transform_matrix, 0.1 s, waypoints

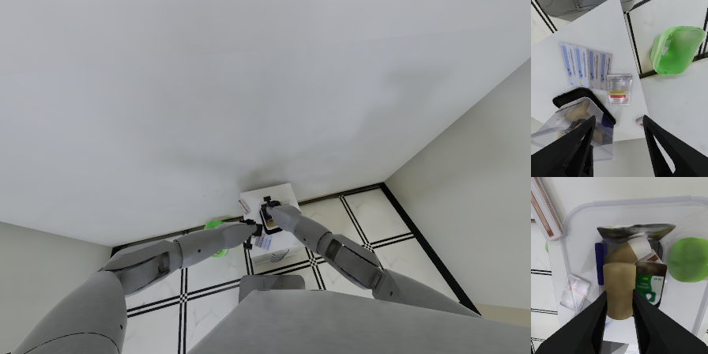R 509 28 74, 17 12 -98, 30 -95 -6, 33. L 409 129 98, 20 -3 -98, 15 99 0, 71. Base. Camera 160 58 1074, 54 -1 -84, 0 -100 0
right matrix: 0.939 0.297 0.172 0.509 0.280 -0.953 0.117 0.028 0.198 -0.062 -0.978 0.074; gripper: 0.033
left matrix: -0.970 0.145 0.196 0.409 0.141 0.989 -0.033 0.129 -0.199 -0.005 -0.980 0.098; gripper: 0.071
base: 0.000 0.000 0.000

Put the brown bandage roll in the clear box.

right matrix: 0.942 0.294 0.162 0.508 0.279 -0.954 0.107 0.029 0.186 -0.055 -0.981 0.074; gripper: 0.027
left matrix: -0.968 0.151 0.198 0.409 0.148 0.989 -0.031 0.130 -0.200 -0.001 -0.980 0.097; gripper: 0.072
